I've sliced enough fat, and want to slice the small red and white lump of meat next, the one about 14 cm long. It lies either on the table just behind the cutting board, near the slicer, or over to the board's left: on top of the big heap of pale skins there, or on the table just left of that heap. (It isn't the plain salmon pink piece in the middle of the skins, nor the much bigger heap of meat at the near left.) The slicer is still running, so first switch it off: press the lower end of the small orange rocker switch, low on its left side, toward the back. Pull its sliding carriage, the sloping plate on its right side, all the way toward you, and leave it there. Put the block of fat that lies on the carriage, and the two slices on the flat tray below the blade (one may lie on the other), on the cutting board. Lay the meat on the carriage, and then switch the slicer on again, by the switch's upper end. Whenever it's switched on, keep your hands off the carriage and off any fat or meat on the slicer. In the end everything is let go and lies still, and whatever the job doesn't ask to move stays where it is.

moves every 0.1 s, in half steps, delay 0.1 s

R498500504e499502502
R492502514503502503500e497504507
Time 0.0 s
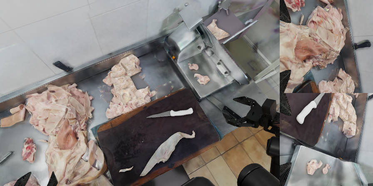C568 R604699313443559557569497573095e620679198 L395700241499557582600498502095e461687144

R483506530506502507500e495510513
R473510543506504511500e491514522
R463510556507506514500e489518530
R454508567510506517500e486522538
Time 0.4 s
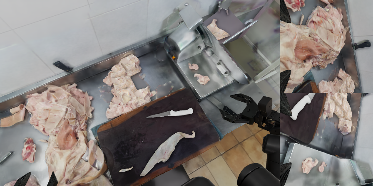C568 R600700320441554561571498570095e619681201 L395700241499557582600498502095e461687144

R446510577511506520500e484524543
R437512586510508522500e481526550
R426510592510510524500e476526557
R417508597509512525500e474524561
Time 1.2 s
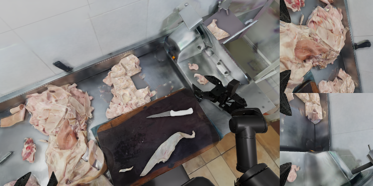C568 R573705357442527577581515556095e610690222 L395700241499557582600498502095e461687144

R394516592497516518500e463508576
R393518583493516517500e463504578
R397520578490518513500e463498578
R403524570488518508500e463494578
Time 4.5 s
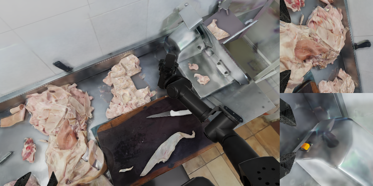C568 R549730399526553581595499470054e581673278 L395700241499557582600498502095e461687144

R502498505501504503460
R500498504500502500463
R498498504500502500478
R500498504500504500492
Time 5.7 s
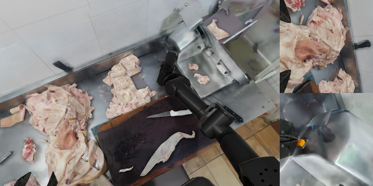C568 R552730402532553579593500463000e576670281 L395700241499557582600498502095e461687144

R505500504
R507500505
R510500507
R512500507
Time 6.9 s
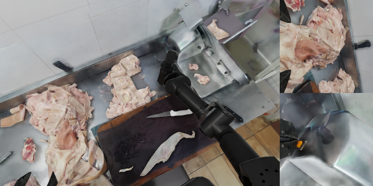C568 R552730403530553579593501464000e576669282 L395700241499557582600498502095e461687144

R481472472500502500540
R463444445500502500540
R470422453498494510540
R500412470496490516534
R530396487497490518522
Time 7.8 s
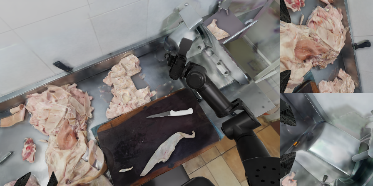C568 R552695390510564576595517472059e601668280 L395700241499557582600498502095e461687144

R541398480497492516500
R544402478496492516500
R547404472496492516500
R552404470498492514500
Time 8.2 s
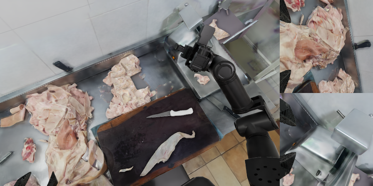C568 R560675385497568573593528477059e613661280 L395700241499557582600498502095e461687144

R555410469497492512500
R560416467497494512500e581438484
R561416463497494512500e588428477
R569418460498494506500
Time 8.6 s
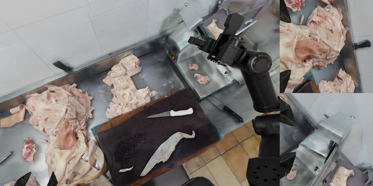C568 R568660378486570570591537481059e625653278 L395700241499557582600498502095e461687144

R567420461499496508500
R562420461498494510500e565434465
R560422460496494509500e561430463
R546456478
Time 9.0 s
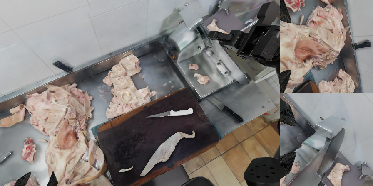C568 R580643369477570568589544485059e637642272 L395700241499557582600498502095e461687144

R515490495
R497506497
R496502498
R496502498
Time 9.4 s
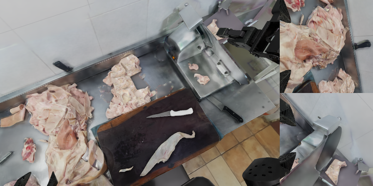C568 R584639368477570567589544484059e640638270 L395700241499557582600498502095e461687144

R497502497
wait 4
R504500506501502503500e497504501
R520498524503508503500e494508504
R542496548507516505500e491512507
R562494568509522508500e485516511
R579500579509528510500e480518516
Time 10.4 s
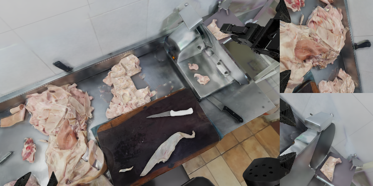C568 R591639375481567572586546479059e639639271 L395700241499557582600498502095e461687144

R594508586506532511500e474520521
R604520588506534511500e469520526
R607534587504536510500e464520528
R602552578501534509500e461516531
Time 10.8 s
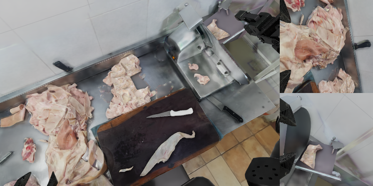C568 R612642393496562578576553462059e634643275 L395700241499557582600498502095e461687144

R592564570498532506500e457512534
R580576558494528504500e455508535
R560584549490524502500e453504534
R544588540489520500500e453500534
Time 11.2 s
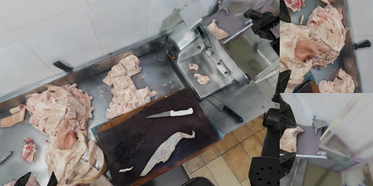C568 R633656406513564576564553444059e626646281 L395700241499557582600498502095e461687144

R523586532488514497500e454498531
R510580524488510497500e457494530
R499570517488506497500e461492525
R493556512488504497500e469490522
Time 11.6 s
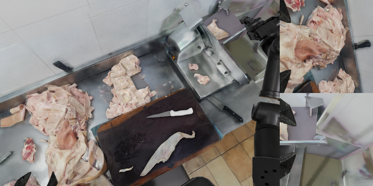C568 R640673412523569568559545434059e617646287 L395700241499557582600498502095e461687144

R490540509493502497500e476492516
R491520507e485496509
R495508502e494498504
hold
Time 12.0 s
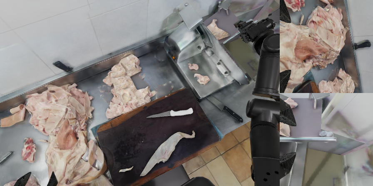C568 R638681413525572565560541431059e613645289 L395700241499557582600498502095e461687144

hold
hold
hold
R499500502500500500460
R499500502500500500460
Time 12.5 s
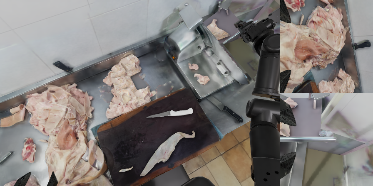C568 R638681413525572565559541431055e613645290 L395700241499557582600498502095e461687144

R500500500498500499460
R500500500498500499476
R500500500500500500488
hold
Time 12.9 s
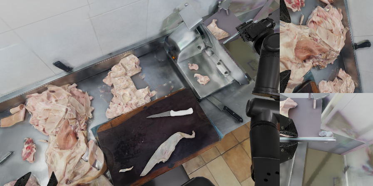C568 R638681413526572564559541431011e613644290 L395700241499557582600498502095e461687144

hold
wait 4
R502500496
R504500491
R508500482
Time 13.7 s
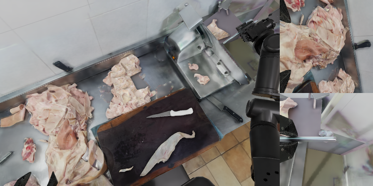C568 R638681413525572565559542431011e614646289 L395700241499557582600498502095e461687144

R514500473
R516502472
R519502471
R520502469
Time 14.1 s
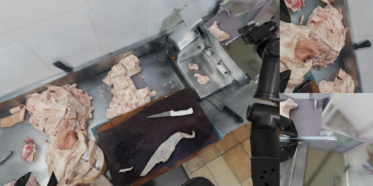C568 R640680408524572565559542431011e616650286 L395700241499557582600498502095e461687144

R520502469
R520502469
R518502473
R518502473
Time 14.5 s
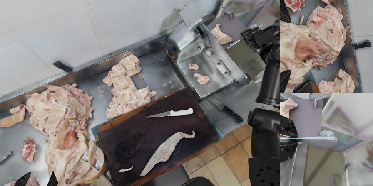C568 R642680403524572565559542431011e619654282 L395700241499557582600498502095e461687144

R520502469
R520502467
R520502469
R520502469
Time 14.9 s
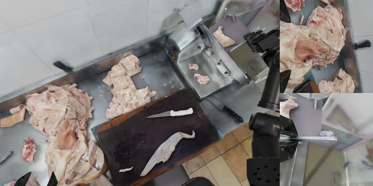C568 R645680398524572565559542431011e621657278 L395700241499557582600498502095e461687144

R516502477
R516502477
R519502471
R520502467
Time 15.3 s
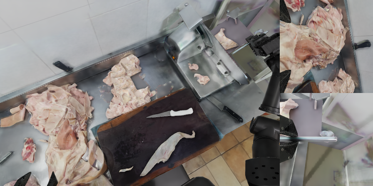C568 R647680394524572565559542432011e622659275 L395700241499557582600498502095e461687144

R520502469
R520502469
R516502477
R516502477
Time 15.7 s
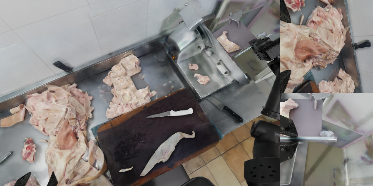C568 R649680389524572565559542432011e624662272 L395700241499557582600498502095e461687144

R517502475
R518502473
R517502475
R516502477
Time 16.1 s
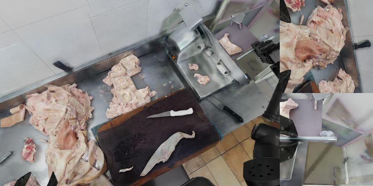C568 R651680385524572565560542432011e625664269 L395700241499557582600498502095e461687144

R516502478
R515502480
R513502486
R513502486
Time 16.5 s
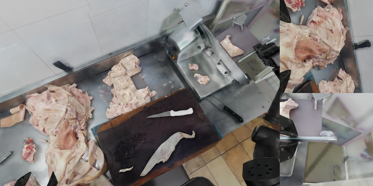C568 R653680382524572565560542432011e626665267 L395700241499557582600498502095e461687144

R513502484
R513502484
R513502486e514498487
R513502486e514498487
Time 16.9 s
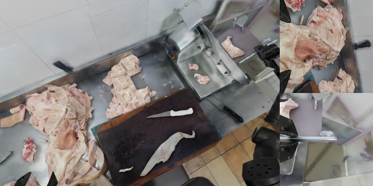C568 R654680380524572565559543432011e626666266 L395700241499557582600498502095e461687144

R513502486
R512502488
R513502486
R513502486
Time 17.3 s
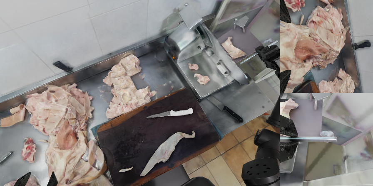C568 R654680378524572565560542432011e628666264 L395700241499557582600498502095e461687144

R513502486
R513502486
R512502488
R512502488e514496487
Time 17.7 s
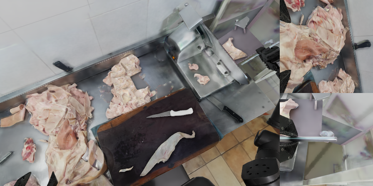C568 R655680377524572565560542432011e628666263 L395700241499557582600498502095e461687144

R512502488e514496487
R511504489
R509502493
R509502495
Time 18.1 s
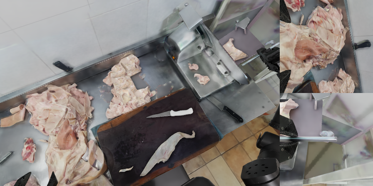C568 R655680376524572565560542432011e630666261 L395700241499557582600498502095e461687144

R509502495
R509502495
R509502495
R509502495
R509502495
R512502488
R514502482
R516502478
R516502478
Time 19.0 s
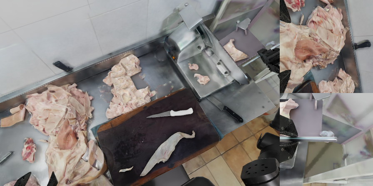C568 R656680374524572565560542432011e630667260 L395700241499557582600498502095e461687144

R515502480
R514502482e514498482
R514502482e517496481
R514504482
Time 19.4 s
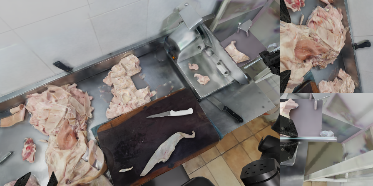C568 R658680371524572565559542432011e632667257 L395700241499557582600498502095e461687144

R512502488
R511502489
R512502488
R512502488
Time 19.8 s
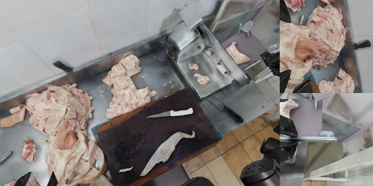C568 R658680370524572565560542432011e633667256 L395700241499557582600498502095e461687144

R513504486e515494485
R515504485e519492482
R518506484495502496500
R520508484495504496500
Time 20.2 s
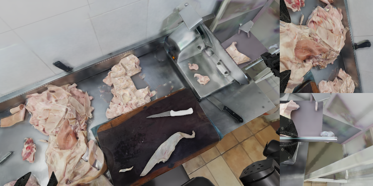C568 R658679369522571567560544433011e634666253 L395700241499557582600498502095e461687144

R520508483495506496500
R521508481494506498500
R524510480494506498500e513494484
R524512480494506498500e514494482
